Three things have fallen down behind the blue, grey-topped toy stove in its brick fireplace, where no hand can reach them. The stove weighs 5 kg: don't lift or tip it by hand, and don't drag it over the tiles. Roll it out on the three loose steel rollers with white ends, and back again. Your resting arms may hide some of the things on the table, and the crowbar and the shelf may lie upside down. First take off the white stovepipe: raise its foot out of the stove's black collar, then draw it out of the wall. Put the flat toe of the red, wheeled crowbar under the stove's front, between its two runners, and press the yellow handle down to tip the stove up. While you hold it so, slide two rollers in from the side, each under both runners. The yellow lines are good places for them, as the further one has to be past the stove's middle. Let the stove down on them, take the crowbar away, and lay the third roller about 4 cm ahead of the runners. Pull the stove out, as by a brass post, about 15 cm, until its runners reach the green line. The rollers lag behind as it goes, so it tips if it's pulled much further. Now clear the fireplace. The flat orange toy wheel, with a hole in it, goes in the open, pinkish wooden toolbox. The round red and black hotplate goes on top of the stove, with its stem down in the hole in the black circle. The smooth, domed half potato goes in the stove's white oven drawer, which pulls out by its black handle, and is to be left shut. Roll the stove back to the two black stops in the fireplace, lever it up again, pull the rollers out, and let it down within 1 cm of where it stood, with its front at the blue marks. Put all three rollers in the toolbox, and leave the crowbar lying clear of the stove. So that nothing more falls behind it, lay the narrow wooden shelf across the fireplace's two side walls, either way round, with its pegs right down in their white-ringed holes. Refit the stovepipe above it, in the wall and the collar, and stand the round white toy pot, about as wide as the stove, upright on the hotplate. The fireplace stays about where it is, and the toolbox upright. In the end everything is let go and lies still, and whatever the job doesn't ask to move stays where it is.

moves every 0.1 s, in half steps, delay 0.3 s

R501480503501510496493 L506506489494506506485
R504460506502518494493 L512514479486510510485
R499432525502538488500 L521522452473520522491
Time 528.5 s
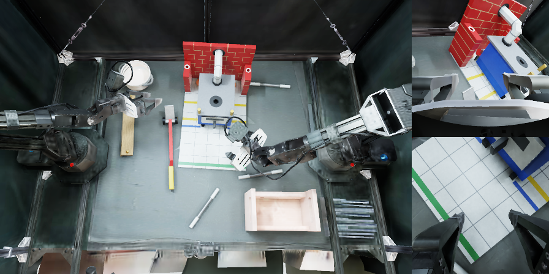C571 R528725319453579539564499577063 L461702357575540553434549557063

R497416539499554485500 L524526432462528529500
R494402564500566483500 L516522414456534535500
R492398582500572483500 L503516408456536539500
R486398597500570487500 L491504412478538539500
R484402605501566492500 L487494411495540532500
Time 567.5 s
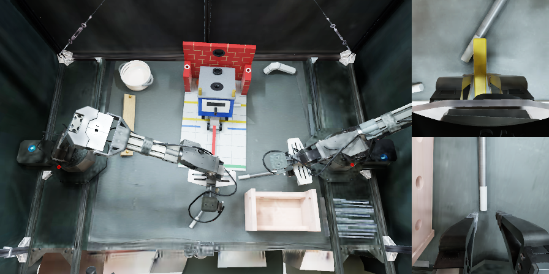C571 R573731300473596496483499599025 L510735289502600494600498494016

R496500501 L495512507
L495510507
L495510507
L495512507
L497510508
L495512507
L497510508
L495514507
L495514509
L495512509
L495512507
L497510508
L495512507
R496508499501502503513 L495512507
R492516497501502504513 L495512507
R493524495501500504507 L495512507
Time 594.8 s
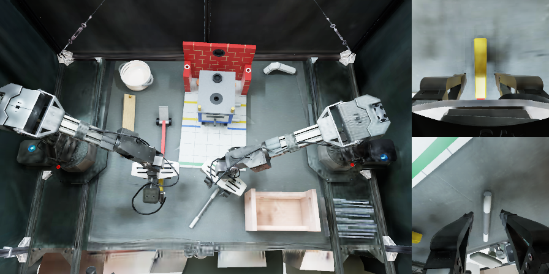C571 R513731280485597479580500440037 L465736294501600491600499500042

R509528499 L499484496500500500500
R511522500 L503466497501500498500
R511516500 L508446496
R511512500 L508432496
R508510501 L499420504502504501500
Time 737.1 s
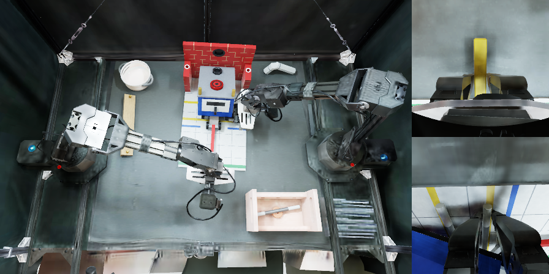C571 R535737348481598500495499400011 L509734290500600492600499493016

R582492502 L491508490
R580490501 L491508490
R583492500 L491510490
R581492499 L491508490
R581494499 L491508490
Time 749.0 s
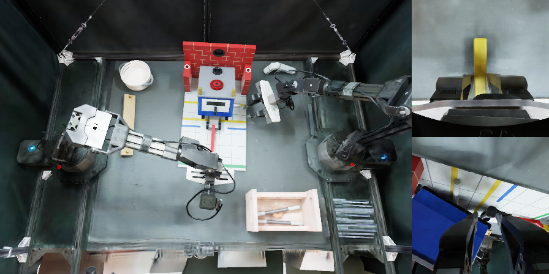C571 R541725354441581499516510402024 L509735290500600492600500493016

R485508531487522508500 L496500492
R488500521494512506500 L496502492
R491496514499506504500 L496500494
R491492514 L494504494
R493492513 L496502494
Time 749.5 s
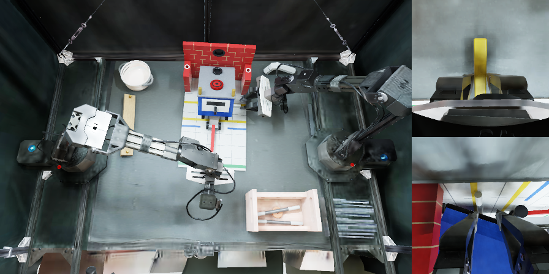C571 R538729361436577502496499400024 L509735290500600492600500493016

R493492513 L496500494
R492490510 L498500495
R493490513 L496502494
R493492513 L496500494
R492492510 L496500494
R493490513 L496500494
R493492513 L496500492
R492492510 L494504494
R492492510 L496500492
R491500514503500503507 L496500494
R486506516502500505507 L496500492
R481514517502498505505 L496504494
R481518519 L496500492
R479516516 L496500494
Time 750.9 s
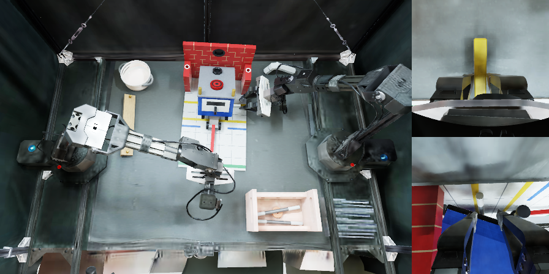C571 R538730361435576502495499400029 L509735290500600492600500493016

R481516510 L496504494
R484510509 L496500494
R483502507 L496502494
R487498506 L496502494
R488494504 L496500492
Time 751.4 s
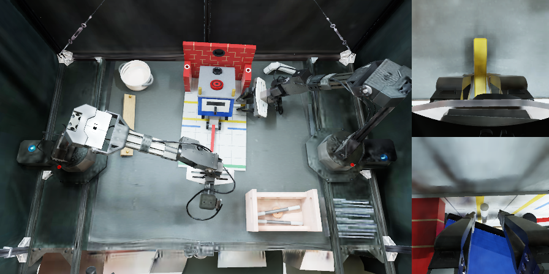C571 R536736363435576502495499400031 L509735290500600492600500493016

R490492505 L496502494
R490492505 L496502494
R490492505 L496500492
R490494505 L496502494
R490492505
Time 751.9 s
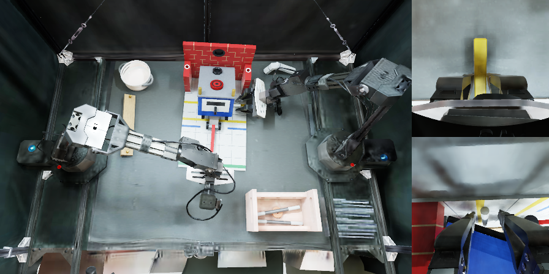C571 R535736363435576502495499400031 L508735290500600492600500493016

R490492505 L502500507
R490490505 L502500511
R490490505 L503498510
R489490507 L503498510
R490492505 L503500510
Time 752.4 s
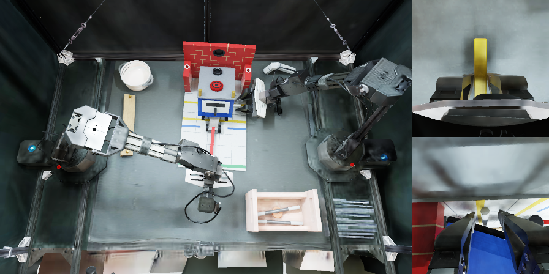C571 R535736363435576502495499400031 L507735287498600491600501491016

R490492505 L504498508
R492492506 L503498510
R490492505 L502500507
R489492507 L503500510
R490492505 L503498510
R490492505 L503500510
R490494505503498503468 L503500510
R490494503503498503468 L501502509
R492496504501498503482 L500502511
R492494504501500503489 L503500510
R492496504501500503489 L503500510
R490496503501500503489 L503500510
R493498502 L503500510
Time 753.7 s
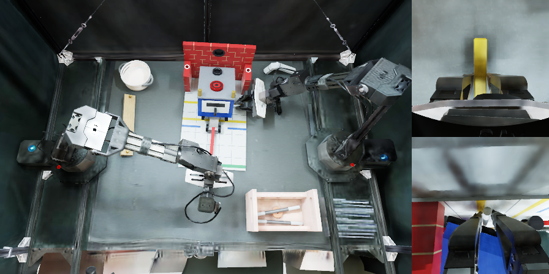C571 R535736363434575503496500400011 L507735287498600491600501491016

R493498502 L503498510
R493496502 L503500510
R496498501 L502502511
R493496502 L501502509
R493496502 L501500509
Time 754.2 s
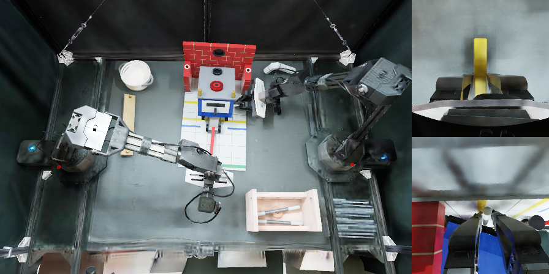C571 R535736364434575503495500400011 L507735287498600491600501491016

R493496502 L503500510
R493496502 L503498510
R496496501 L503498510
R496498501 L503498510
R496498501 L503500510
R496498501 L502500507
R493496502 L502498507
R496498501 L502498507
R496496501 L500500506
R497496503 L502500507
R496496501 L502500505
R495496502 L502500507
L501500504
R495496502 L502500507
R495496502 L502500507
R509490499 L502500507
R525486494 L500500506
R551486493 L502498507
R572488496 L502498507
R584490498 L502500507
R586492497 L502500507
R585492494 L502500505
R586494492 L500500506
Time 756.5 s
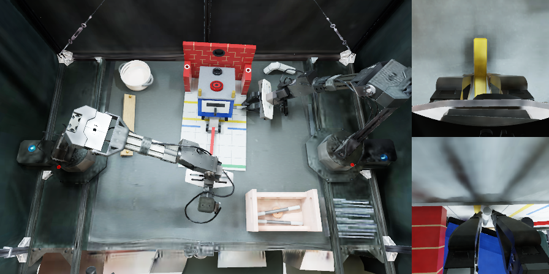C571 R545736362434575502496500400011 L507735287498600491600501491016

R584496490 L502500505
R585496488 L502498505
R577482487 L501500504
R572468483497502501490 L502500507
R557454476508488496490 L502500507
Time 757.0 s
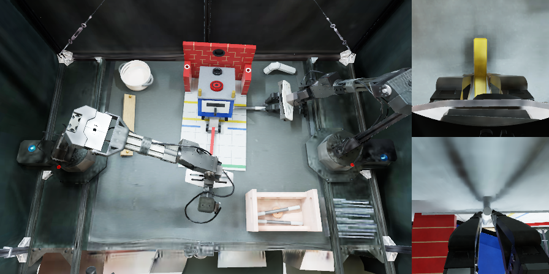C571 R562735360434575503496500400011 L507735287498600491600501491016

R549448471520474490490 L501500504
R525448460535454485490 L502500505
R505450457545444482490 L502500505
R490456450546438478490 L502500505
R480458448546436478490 L502498505
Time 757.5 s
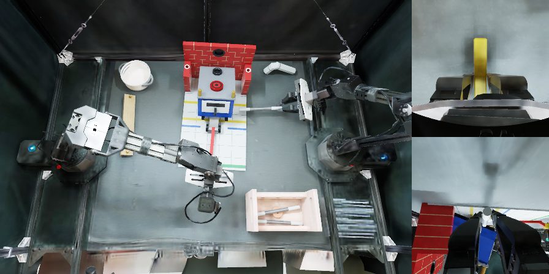C571 R573726357436576503507509401011 L507735287498600491600501491016

R477460451543434479490 L502498505
R475458457542436483490 L501500504
R473460456538438484490 L502498505
R472460458538440484490 L502500505
R471462456536440483490 L500500506
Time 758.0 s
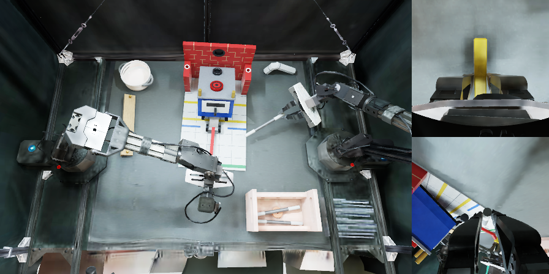C571 R571718344449586500559535427012 L507735287498600491600501491016

R471462456533438484490 L502498505
R470462453531436484490 L502500505
R471466451529434483490 L502500505
R468464446528432482490 L502500505
R467460444528428482490 L502500505
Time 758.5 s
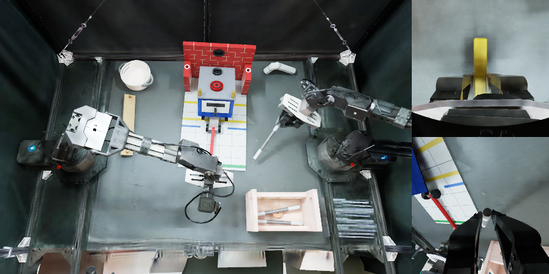C571 R567712334460592500587538468012 L507735287498600491600501491016

R466458441528426482490 L500500506
R467458437525424483490 L502500505
R467456433522424485490 L502500505
R469456432521424484490 L501500504
R469456427516424485490 L502500507
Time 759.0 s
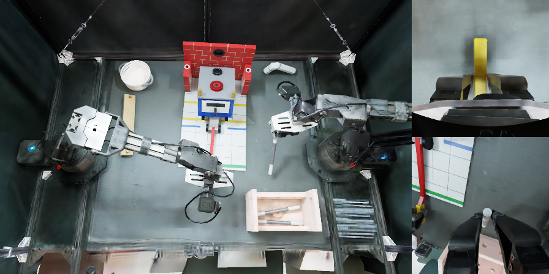C571 R562705321474597501593525526012 L507735287498600491600501491016

R471456426514424484490 L501500504
R473456420512424485490 L502500507
R474454414510422484490 L500500506
R478452403507422486490 L500500506
R480452395504424484490 L502498505
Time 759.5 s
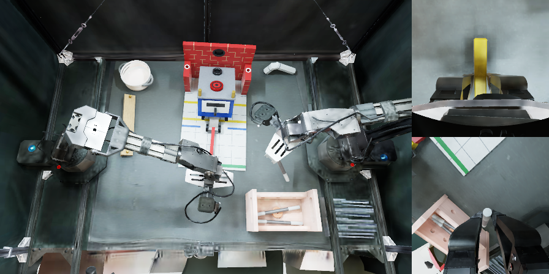C571 R556696304489599501558506581012 L507735287498600491600501491016

R485452382502434488490 L501500504
R488452373499446491490 L501500504
R494466375499470497490 L502500505
R500478381497488501490 L502498505
R503510416 L502498505
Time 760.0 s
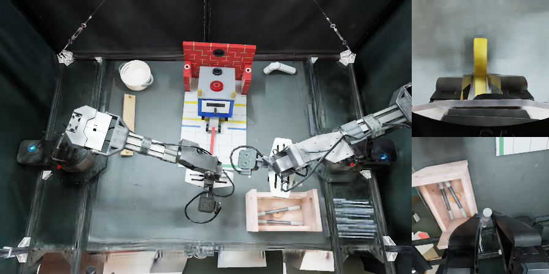C571 R553688280501600502507498600012 L507735287498600491600501491016

R503538446499500502490 L502498505
R498546476 L500500506
R499546491 L500500506
R500530500 L501500504
R500520500 L502500505
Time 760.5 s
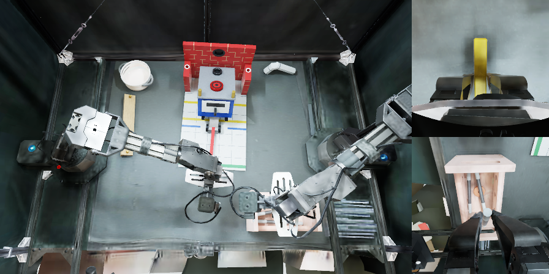C571 R554692263502600502501498600012 L507735287498600491600501491016

R500510500 L501500504
L501500504
L501500504
L501500504
L500500506
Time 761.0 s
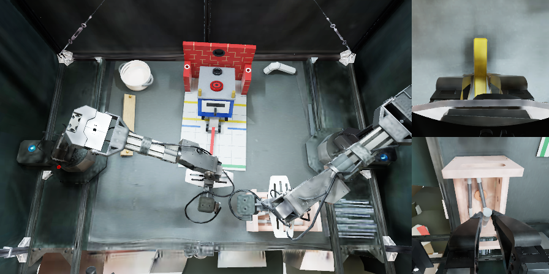C571 R553696263502600502501498600012 L507735287498600491600501491016

L500500506
L500500506
L502500507
L500500506
L500500506
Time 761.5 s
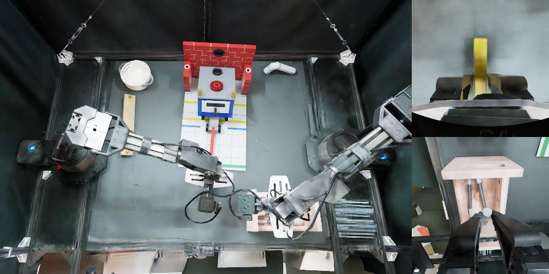C571 R553696263501600502502498600012 L507735287498600491600501491016

L501500504
L502500505
L502500505
L502498505
L502500505
L502500505
L501500504
L501500504
L502500507
L502498505
L502498505
L501500504
R501514496497500501490 L503482503494498498490
R502526494 L509462505489498496490
R503546491497498503490 L508450503484498496490
R501560492 L508444503482498496490
R498568493 L508440507480498497490
R496574499 L508438507478498496490
R492576499 L509438510478498496490
R487576502 L510440512478496496490
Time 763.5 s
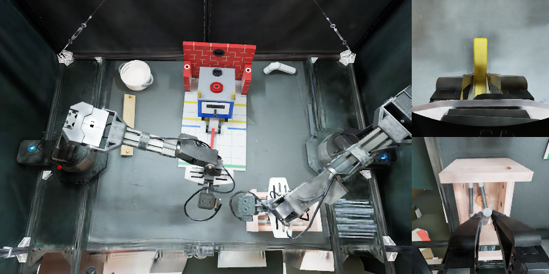C571 R554705262499600500501500600012 L507729286497598479600501491016

R486566503 L509442516478496496490
R490560503 L510442519478496496490
R497548503 L509444522478496496490
R499536502 L509446522480496497490
R501524503 L510452525479498499490
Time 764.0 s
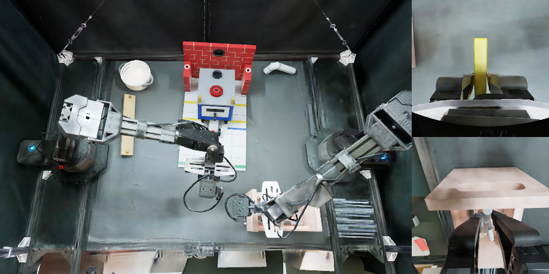C571 R551716262498600499502501600012 L507720285496593463600500491016

R502516505 L508458524478498501490
R502514505 L506464525478498501490
R502514505 L508470526478498501490
R503512503 L507472528478498501490
R503514503 L507472528478498501490
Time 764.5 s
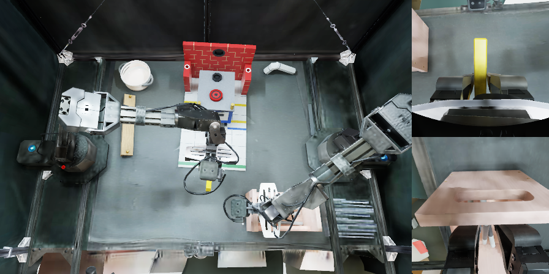C571 R551720262498600500501501600012 L508708288496583444600500492016

R502512505 L506474530480498503490
R501512504 L504476529480500503490
R501512503 L505480527480500501490
R501510503 L504482525483500500490
R501512503 L505490521487500500490
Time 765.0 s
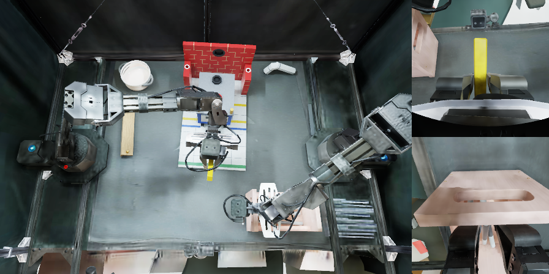C571 R551720262498600500501500600012 L508700293495572431600500493016

R501512504 L503492514491500501490
R503512503 L503494503
R501512504
R501512504 L502498494
R501512503 L502500494
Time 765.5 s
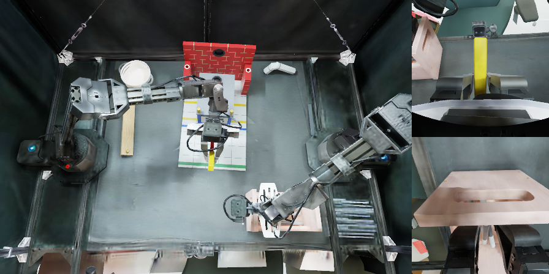C571 R551720262498600500501500600012 L509697298495563422600500494016

R501512503 L502500494
R501512503 L502502494
R501508504 L502500494
R501508504 L504500495
R501508504 L502500494
R501508504 L502500494
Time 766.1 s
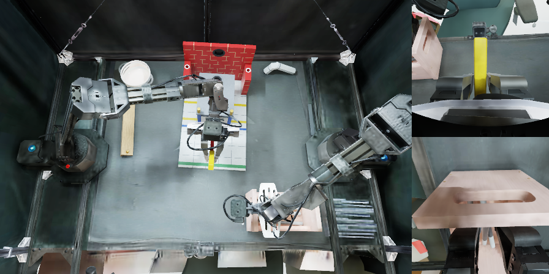C571 R551721262499600500501500600012 L509697298495563422600500494016

R501508504 L502500494
R501508504 L502500494
R501506503 L502500494
R501504503 L502500494
R501506503 L502500494
R499504502 L502500494
R499504502 L504500495
R499504502
R499504502 L502498494
R499504502 L501500496
R499504502 L501500496
R501504503 L502500494
R501504503500500500515 L499498478
R501504503500500500515 L496490463
R499504502500500500513 L495492443
L490492426
R499480497 L488486415504504499490
R502460494497500503500 L486478402504508499490
R507428492 L485458393507510498490
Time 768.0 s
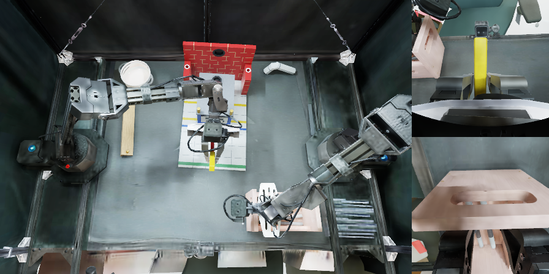C571 R551722262499600500501500600025 L509698297498564423600499497016

R510404491496500505500 L484438384510512497490
R517390495497502501500 L471444375510514495490
R520382497500504500500 L456452367509514493490
R526402528508520490500 L430484394529510489490
R532428554514534479500 L407514422548506490490
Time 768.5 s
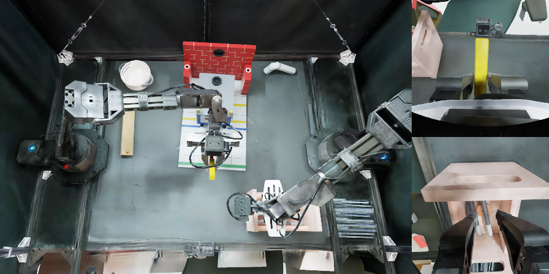C571 R554709263500600501501499600025 L508698286495570429600505499016

R531458567516536480500 L388528456564506489490
R526476569514530484500 L377536475570506489490
R520486552509516493500 L380536510568506488490
R516492540506508496500 L386536533562506488490
R508494524 L403536552542506490490
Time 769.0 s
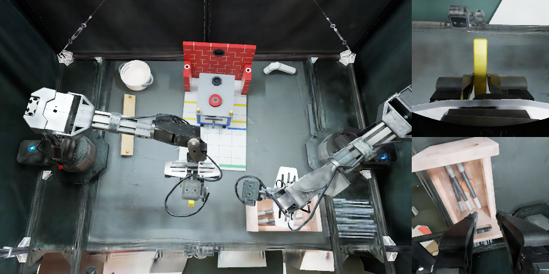C571 R561697272512599508517490598025 L491704276494589455600506499016

R503498514 L418536558525506490490
R500498506 L437538550512506491490
R501498504 L451538542503504492490
R499498504 L471542521499504496490
R499496504 L483544505499506497490
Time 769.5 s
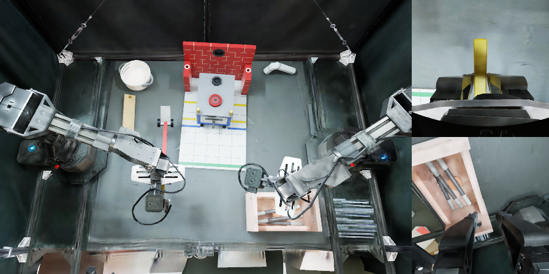C571 R563696278515598510522486597025 L468716288497599490600504502016

R499498504 L493542491499508497490
R499498504 L497540486498508499490
R499498502 L499536485499508497490
R499498504 L500536483499506497490
R499498504 L500536483499508497490
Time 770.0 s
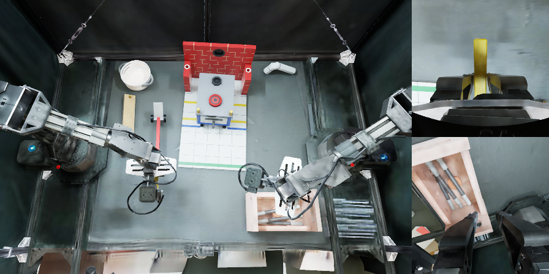C571 R563696278515598510522486597025 L463726294497600492600503503016

R499496504 L500536481499508497490
R499498504 L500534483498508499490
R499498504 L500532483499508497490
R499496504 L498524482496508499490
R499498504 L496518482496508499490
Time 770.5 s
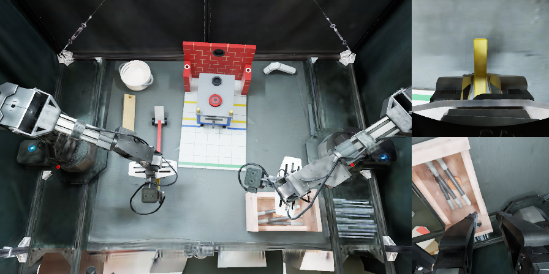C571 R563696278515598510522486597025 L463734294497600492600503503016

R499498502 L500508481496508499490
R499498504 L500502481499508497490
R499496504 L500500481499508497490
R499496502 L500500481499508497490
R499498504 L499500480498508499490
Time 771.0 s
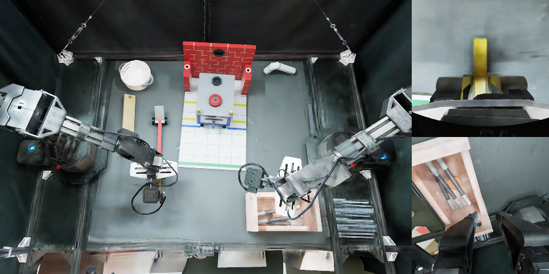C571 R563696278515598510522486597025 L463738295498600492600503503016

R499498504 L499500480498508499490
L499500480498508499490
R499498504 L499502480498508499490
R499498504 L500500481499508497490
R499498504 L499500480498508499490
R499496504 L499502480498508499490
R501498504 L499502480498508499490
L499500480498508499490
L499502478498508499490
L500500481499508497531
L499500480498508499531
L499500480498508499524
L500500481499508497506
L501500479499508497500
L501500479499508497500
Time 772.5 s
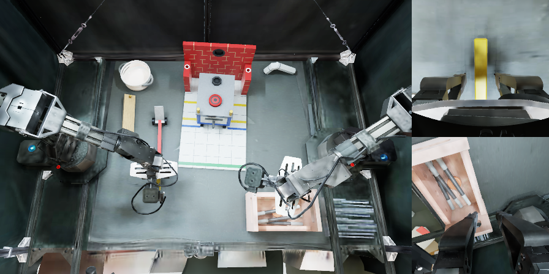C571 R563695278515598511522486597025 L462737295497600492600503503044

L499500478499508497500
L497502480498508499500
L499502480498508499500
L499500480498508499500
L497502480498508499500
L503482480497508497500
L507462479498508495500
L510440478498508495500
L514424479498506493500
L498412499499506496500
L485404518501506498500
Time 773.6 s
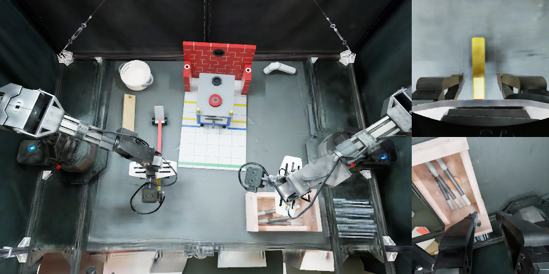C571 R563695278515598511522486597025 L462734295497600492600503502045

L461422556501506504500
L442442583502506507500
L427468601503504510500
L422484606503502510500
L422496604503504510500
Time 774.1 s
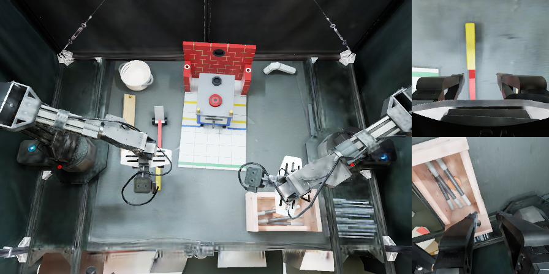C571 R563695278515598511522486597025 L456718306494600494600506503045

L424506605503504510500
L428522593502504511500
L436532583502504511500
L449542560501506509500
L460548545502506507500
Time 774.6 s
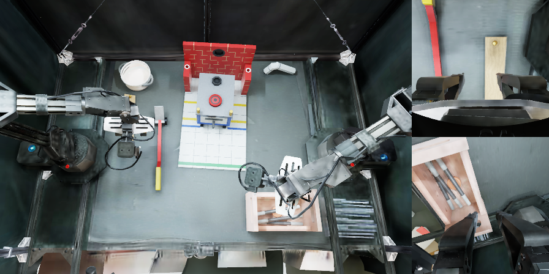C571 R563695278515598511522486597025 L439718332485599497599515505045

L477548524501508503500
L486544510499508502500
L494534498497508501500
L499524491497508501500
L503514491498508499500
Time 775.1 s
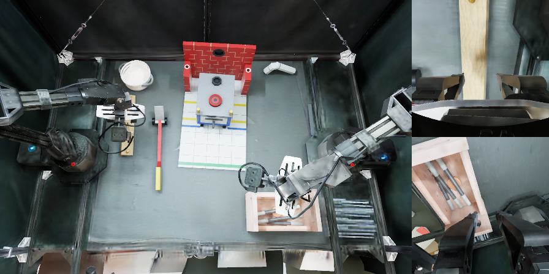C571 R563695278515598511522486597025 L430726342480598499598520506045

L506508489498508499500
L508504490498508499500
L506504489497508501500
L505504491497508501500
L506504489497508501500
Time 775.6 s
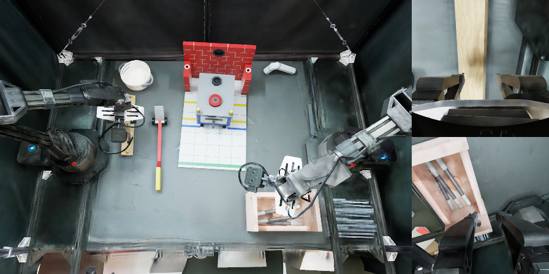C571 R563695278515598511522486597025 L428729343480598499598520506045

L506504489498508499500
L508502490498508499500
L510502491498508499500
L508502490498508499500
L506502489498506499500
L508502490498508499500
L508502490498508499500
L517502495499508497517
L528502499498510495517
L533502501498510493510
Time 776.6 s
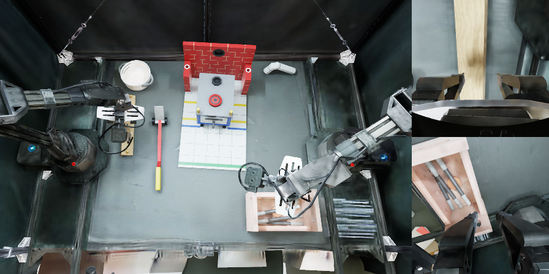C571 R563695278515598511522486597025 L428730343480598499598520506045

L537502503499512491500
L524512498500510494500
L515520495499508496500
L507524492498508499500
L503526491498508499500
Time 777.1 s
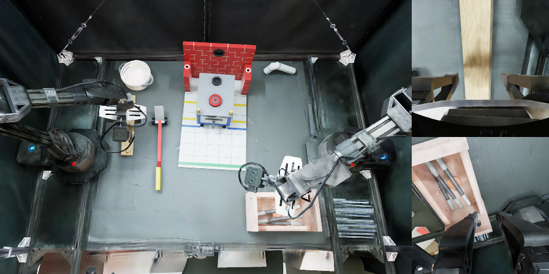C571 R563695278515598511522486597025 L431731344482598499598518504062

L502528488498508499500
L501528490498506499500
L502524488497506501500
L504516489497506501500
L504512489497506501500
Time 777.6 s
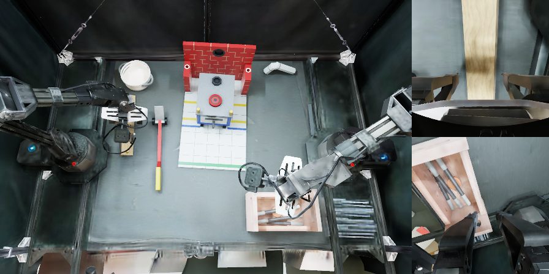C571 R563695278515598511522486597025 L431735345483599499599517504062

L504512489498508499500
L504512489498508499500
L504512489497506501500
L504512489497506501500
L504512489497506501500
L504512489497508501500
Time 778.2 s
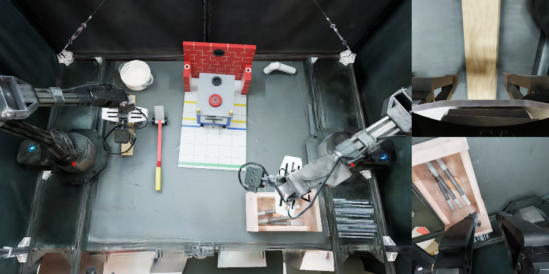C571 R563695278515598511522486597025 L431736345484599500599516504061

L504512489497508501500
L502512488497506501500
L504512489497506501500
L504512489497506501500
L504512489497508501500
L504512489497506501500
L504512489497506501460
L504514489497506501460
L501512490497506501460
L498512487497506503460
L500512487497508503460
L500514487497506503460
L500514487497506503490
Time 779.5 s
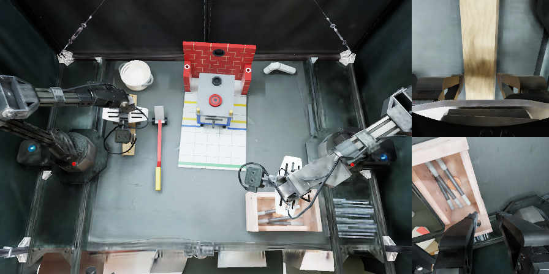C571 R563695278515598511522486597025 L432737345485599500599515504045

L500514487497506503490
L500514487497506503490
L500512487497506503490
L498512487497506503490
L500514487497506503490
L500514487497506503490
L501514485497506503490
L500514487497508503490
L500514487497506503490
L500512487497506503490
L500512487497506501490
L500512487497506503490
L500514487497506503490
L500512487497506503490
L498514487497506503490
R490492516497500501516 L504498489497508501490
R482486532499504502516 L510480491498508499490
R468476561494516511510 L508460490498506499490
R463466580489526519500 L513440492499506496490
R453454596484534528500 L519426494503516491490
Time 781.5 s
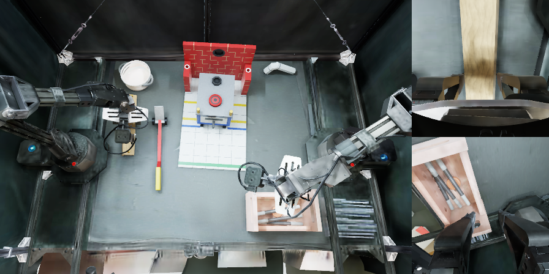C571 R562695280516598511522486596040 L431736345483599499599517504045

R451452601483538530500 L523418495509526486490
R450448599480540533500 L544408495519544477490
R447442596479540535500 L564402493526560469490
R444438590476538536500 L584402492533570467490
R443434588476536538500 L590406492537572467490
